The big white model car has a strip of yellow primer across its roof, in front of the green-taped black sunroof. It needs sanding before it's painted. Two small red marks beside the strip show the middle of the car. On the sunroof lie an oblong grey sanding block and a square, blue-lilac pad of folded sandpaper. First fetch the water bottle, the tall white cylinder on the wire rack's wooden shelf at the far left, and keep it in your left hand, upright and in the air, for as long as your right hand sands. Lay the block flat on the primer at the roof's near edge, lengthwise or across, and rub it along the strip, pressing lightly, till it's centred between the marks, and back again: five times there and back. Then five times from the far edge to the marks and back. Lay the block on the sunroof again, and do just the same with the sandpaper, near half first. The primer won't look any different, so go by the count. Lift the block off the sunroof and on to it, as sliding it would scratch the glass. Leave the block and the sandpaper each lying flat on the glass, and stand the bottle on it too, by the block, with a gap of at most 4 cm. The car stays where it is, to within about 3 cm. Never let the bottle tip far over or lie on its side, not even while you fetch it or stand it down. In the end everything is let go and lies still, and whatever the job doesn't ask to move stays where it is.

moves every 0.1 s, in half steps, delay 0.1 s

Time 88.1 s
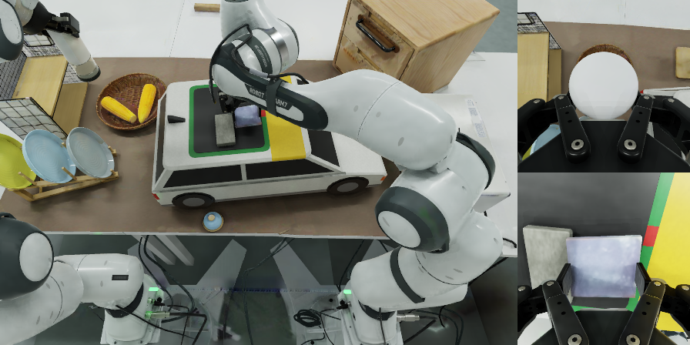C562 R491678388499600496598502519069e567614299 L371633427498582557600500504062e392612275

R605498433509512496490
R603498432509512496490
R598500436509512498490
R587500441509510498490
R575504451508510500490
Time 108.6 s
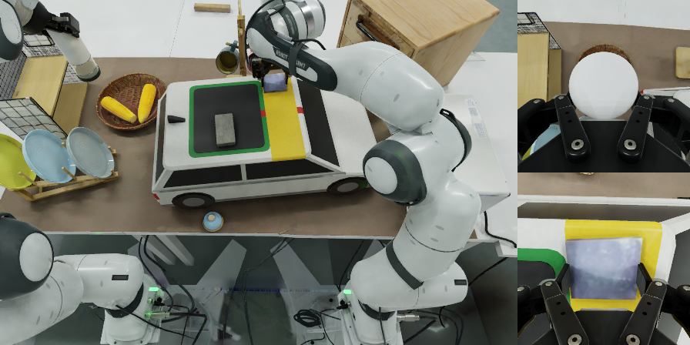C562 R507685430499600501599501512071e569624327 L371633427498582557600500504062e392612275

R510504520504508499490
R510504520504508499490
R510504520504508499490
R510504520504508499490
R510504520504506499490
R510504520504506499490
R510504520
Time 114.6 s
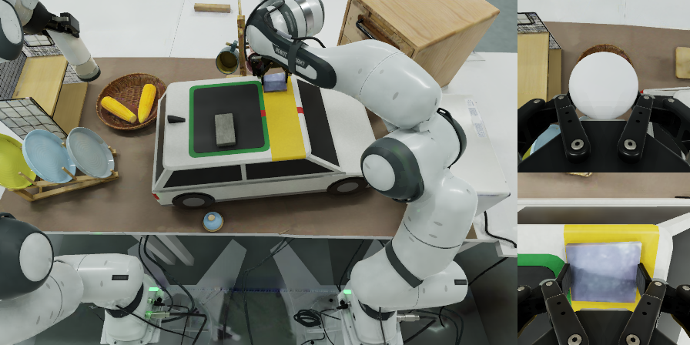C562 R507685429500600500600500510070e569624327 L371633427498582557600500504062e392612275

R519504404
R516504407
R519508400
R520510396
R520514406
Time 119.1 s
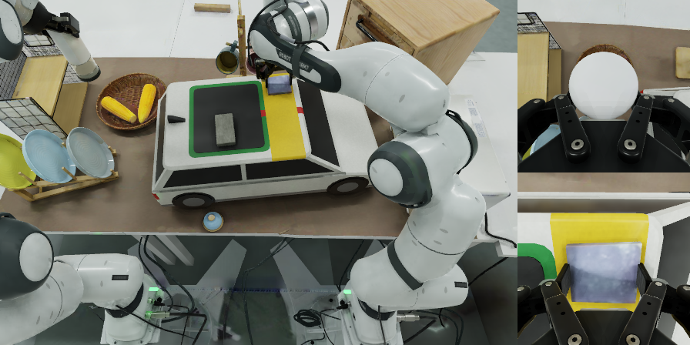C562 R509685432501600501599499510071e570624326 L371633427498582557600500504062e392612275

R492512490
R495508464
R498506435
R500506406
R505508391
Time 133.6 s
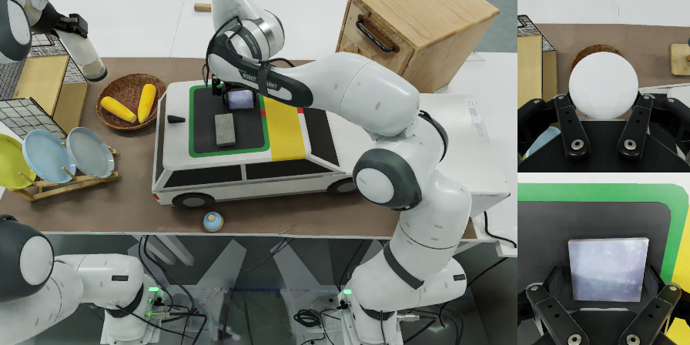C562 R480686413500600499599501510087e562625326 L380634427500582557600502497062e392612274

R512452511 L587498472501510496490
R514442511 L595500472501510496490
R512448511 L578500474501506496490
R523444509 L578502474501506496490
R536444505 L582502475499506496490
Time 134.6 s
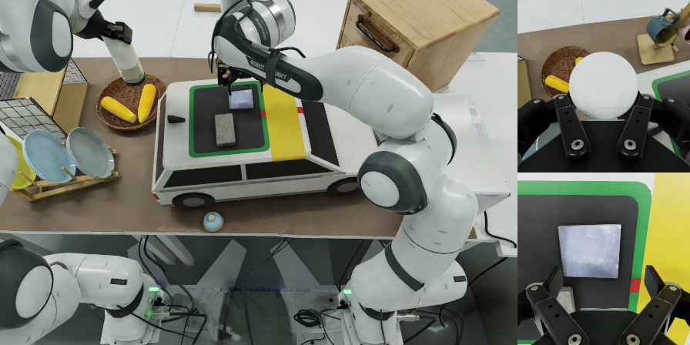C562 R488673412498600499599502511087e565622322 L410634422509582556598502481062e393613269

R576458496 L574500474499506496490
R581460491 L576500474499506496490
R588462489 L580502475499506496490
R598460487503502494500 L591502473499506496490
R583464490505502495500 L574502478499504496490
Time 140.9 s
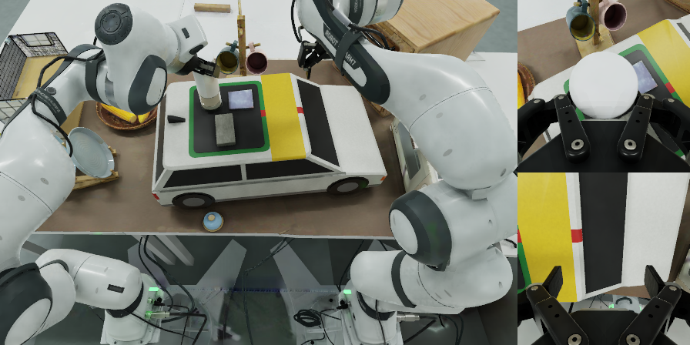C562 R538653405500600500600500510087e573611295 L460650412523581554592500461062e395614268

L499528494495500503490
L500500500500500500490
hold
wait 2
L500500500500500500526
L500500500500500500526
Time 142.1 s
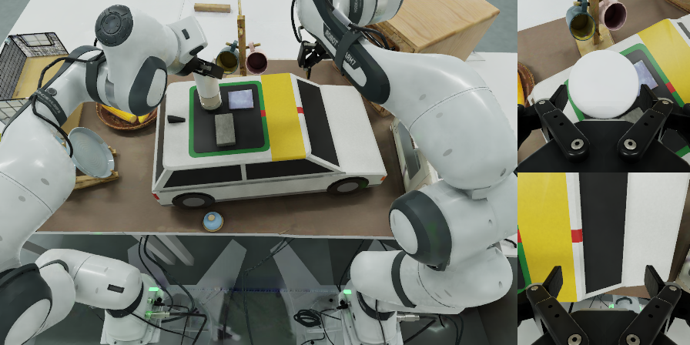C562 R538653405500600500600500510087e573611295 L460651412523581555592500461088e395614267

L500496500
L500496500
L500496500
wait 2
L497490495
L496482491
L488460475
L481444460
L473424442
L469412429
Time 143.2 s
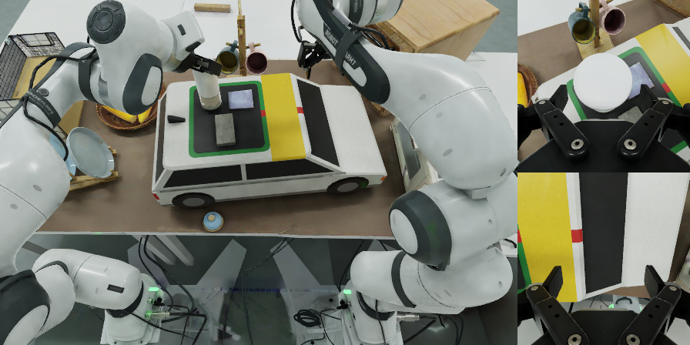C562 R538653405500600500600500510087e573611295 L458641407523579556592500461088e394615263

L469414429
L471420431
L478444447
L485462460
L492484478494502501500
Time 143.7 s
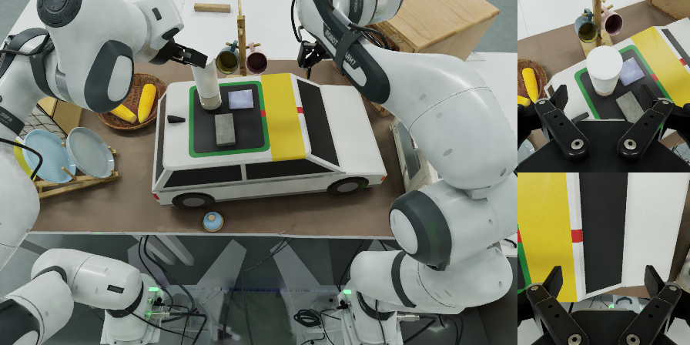C562 R538653405500600500600500510087e573611295 L453627397523579557592501461088e391617257

L496498489494502501500
L499506494494502501500
L499508496494502501500
L499508496494502501500
L499508496494502501500
L501506496
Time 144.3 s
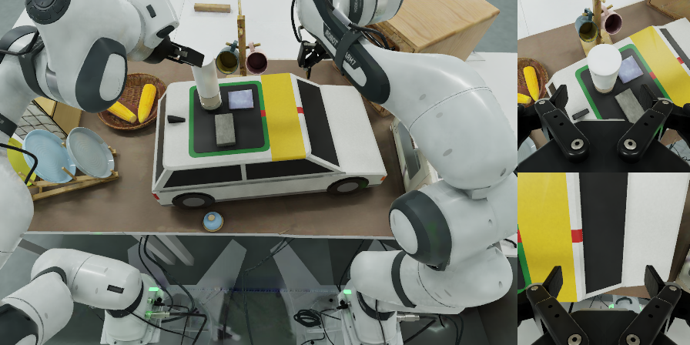C562 R538653405500600500600500510087e573611295 L453627396523580556592500461088e391617256

hold
hold
hold
hold
hold
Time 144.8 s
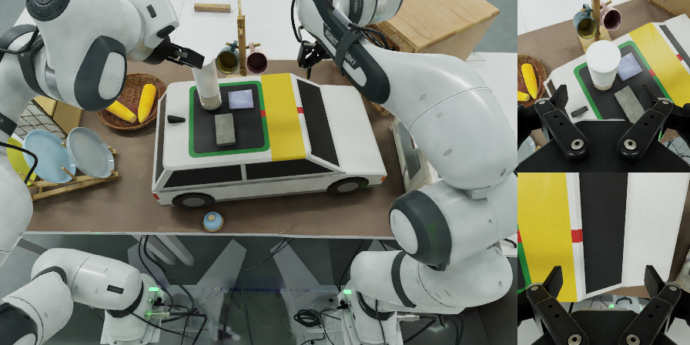C562 R538653405500600500600500510087e573611295 L453627396524580555592499461088e391617256

hold
hold
hold
hold
hold
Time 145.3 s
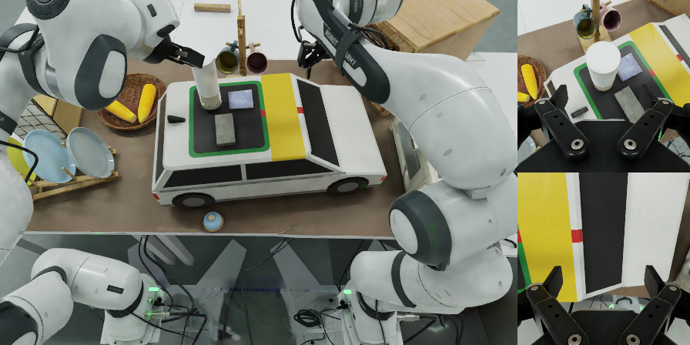C562 R538653405500600500600500510087e573611295 L453627396524580555592500461088e391617257

hold
hold
hold
hold
hold
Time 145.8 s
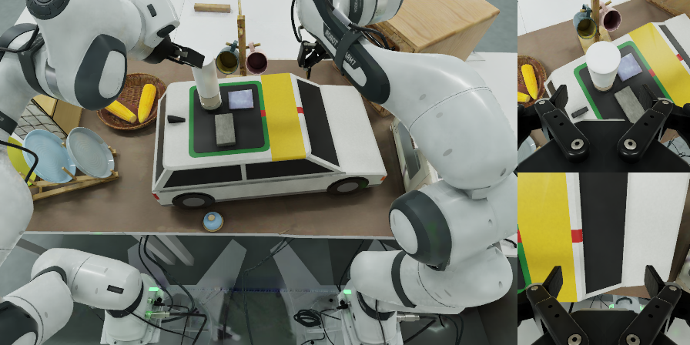C562 R538653405500600500600500510087e573611295 L453627396524580555592500460088e391617257

hold
hold
hold
hold
hold
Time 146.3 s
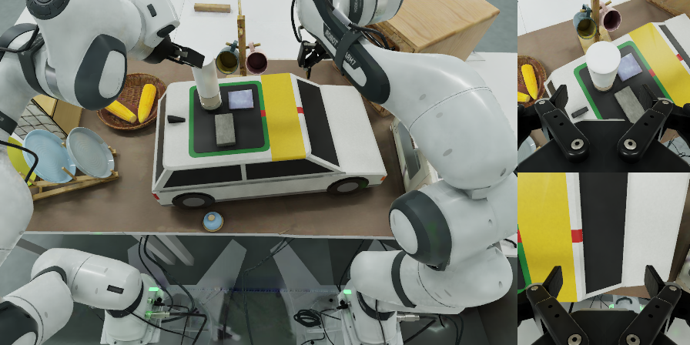C562 R538653405500600500600500510087e573611295 L453627396524580555592500460088e391617257

done
